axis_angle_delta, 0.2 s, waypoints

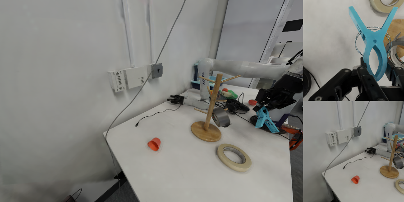R 502 -208 186, 30 15 -94, 70 64 32, 33. Camera 519 411 454, 71 -54 -45, -63 -77 -6

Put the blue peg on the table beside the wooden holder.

position: 0.1 -1.0 -5.4; rotation: 0.16 0.42 -0.89 21.2; gripper: 0.0
